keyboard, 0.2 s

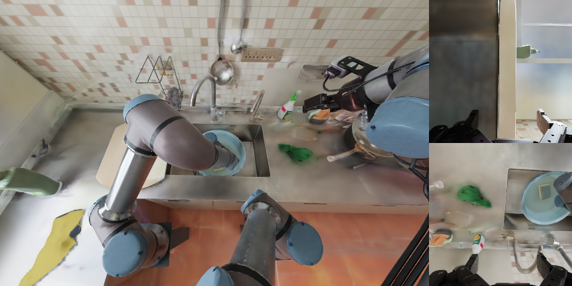R 335 351 325, -4 88 47, -100 -2 -3, 88. L -294 749 366, -100 -2 0, 2 -100 0, 87. Camera 966, 0 87 49, 100 0 0

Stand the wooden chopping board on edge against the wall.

L> d1
